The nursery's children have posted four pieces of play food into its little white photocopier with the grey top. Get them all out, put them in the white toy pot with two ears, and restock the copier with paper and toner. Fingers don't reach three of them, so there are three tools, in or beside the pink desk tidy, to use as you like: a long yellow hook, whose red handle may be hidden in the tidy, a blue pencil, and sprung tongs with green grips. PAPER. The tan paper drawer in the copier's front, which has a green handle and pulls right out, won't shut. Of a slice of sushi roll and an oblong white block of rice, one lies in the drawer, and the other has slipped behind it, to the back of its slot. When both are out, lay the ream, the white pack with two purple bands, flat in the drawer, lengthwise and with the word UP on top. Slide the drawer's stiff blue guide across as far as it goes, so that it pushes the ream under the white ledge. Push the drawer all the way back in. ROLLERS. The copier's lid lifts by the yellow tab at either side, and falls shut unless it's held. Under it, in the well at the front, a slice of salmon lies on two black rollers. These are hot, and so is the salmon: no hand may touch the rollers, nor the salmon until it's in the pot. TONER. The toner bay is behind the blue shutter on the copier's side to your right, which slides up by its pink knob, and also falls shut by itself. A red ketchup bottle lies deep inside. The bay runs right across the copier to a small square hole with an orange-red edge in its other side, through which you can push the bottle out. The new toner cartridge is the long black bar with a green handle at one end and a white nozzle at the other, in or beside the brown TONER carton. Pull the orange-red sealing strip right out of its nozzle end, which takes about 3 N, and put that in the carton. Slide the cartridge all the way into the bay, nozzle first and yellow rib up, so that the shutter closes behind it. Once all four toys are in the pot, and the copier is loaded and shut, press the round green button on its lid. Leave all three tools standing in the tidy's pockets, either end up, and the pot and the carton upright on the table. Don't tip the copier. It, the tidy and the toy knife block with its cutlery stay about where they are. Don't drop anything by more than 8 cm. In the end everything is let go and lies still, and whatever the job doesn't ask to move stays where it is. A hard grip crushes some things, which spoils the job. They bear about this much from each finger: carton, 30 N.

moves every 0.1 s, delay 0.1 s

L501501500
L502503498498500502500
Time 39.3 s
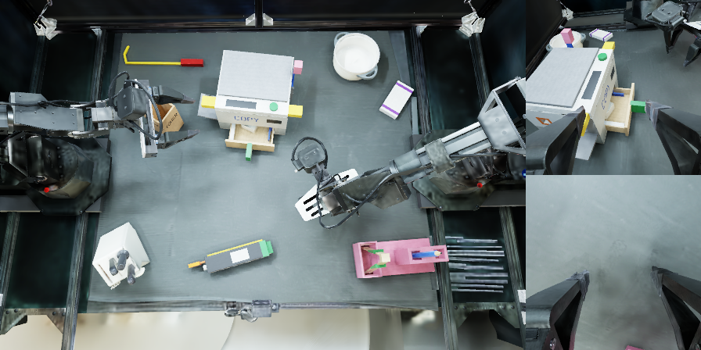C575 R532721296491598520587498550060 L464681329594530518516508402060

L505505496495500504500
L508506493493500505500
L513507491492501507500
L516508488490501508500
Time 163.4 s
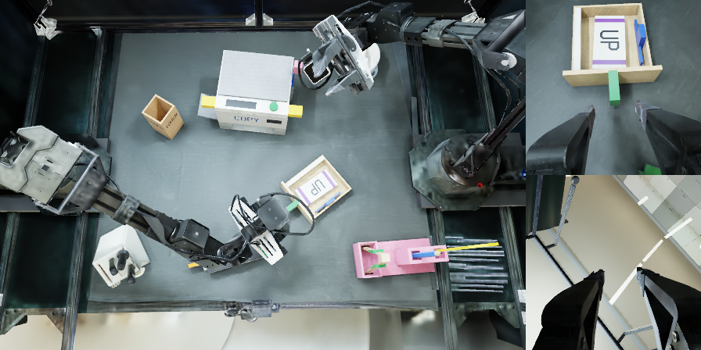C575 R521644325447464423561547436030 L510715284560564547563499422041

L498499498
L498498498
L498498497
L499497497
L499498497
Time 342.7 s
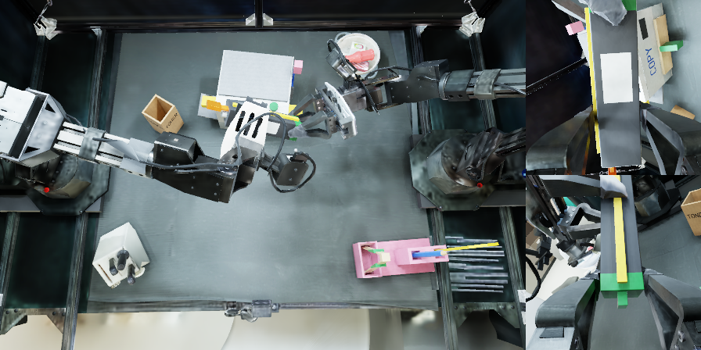C575 R506671320406507468479561577036 L491666324516569570468571437040

R501500500500500500464
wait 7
L500500500500500500515
L500500500500500500515
L500500500500500500512
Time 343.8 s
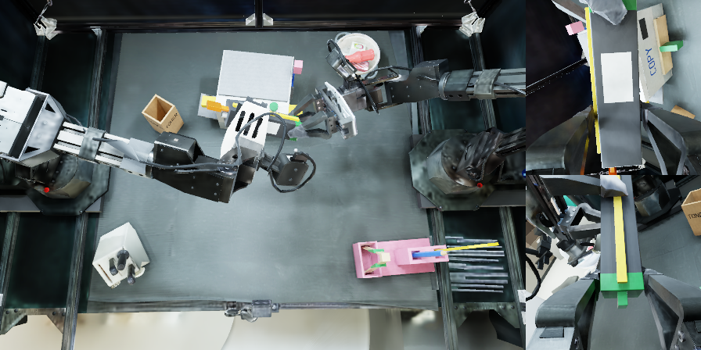C575 R506671320406507468478561577036 L491666324517569570468571437047

hold
hold
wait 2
L495498500498504496500
L490495500496509492500
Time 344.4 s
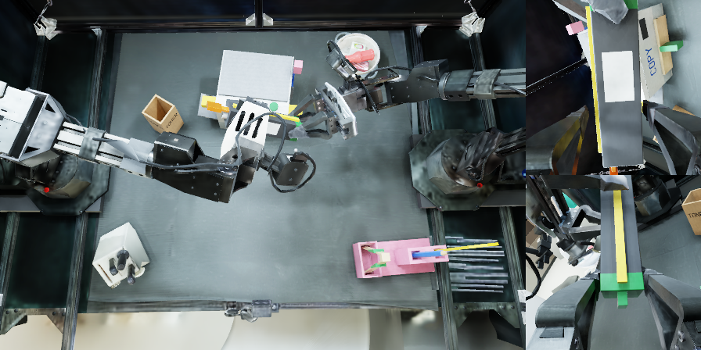C575 R506672320406507468478561577036 L491667324517570570468571437054

L486493499494512490500
L484493498493513489500
L484495498493513490500
L484496498494513490500
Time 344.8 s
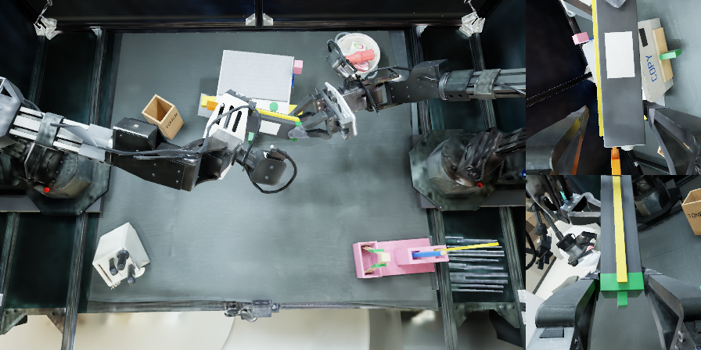C575 R506672320406507468479561576036 L487663323535570562469571437054

L484498500494513491500
L484499500494513491500
L484499500494513491500
L485500500494512492500
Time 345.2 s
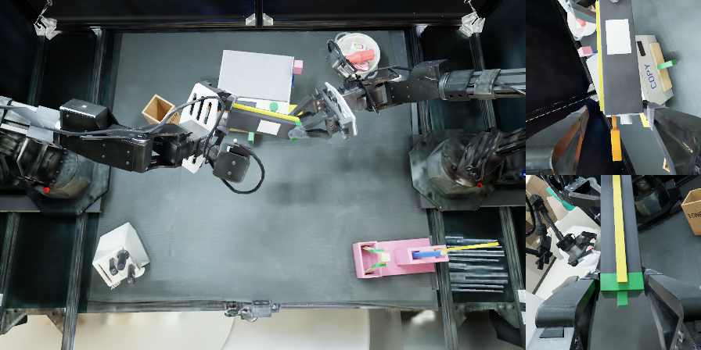C575 R506672320406507468479561576036 L483660323554568550468571437054

L489502499496508495500
L492503500496507496500
L492505500497508496500
L492504500496508495500
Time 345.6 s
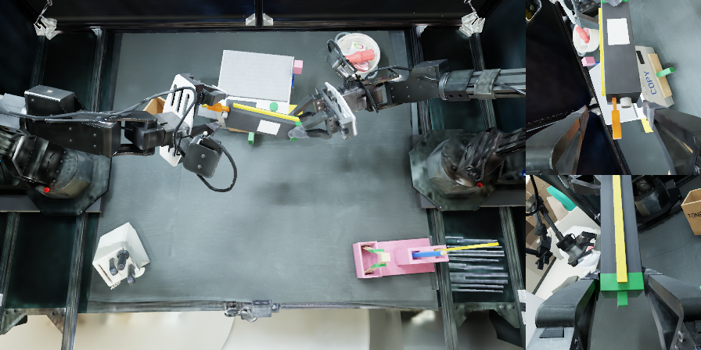C575 R506672320406507468479561576036 L479658322565564541468571438054

L494506499497505497500
L496506501496506497485
L497506503496508496486
L497506504496508495492
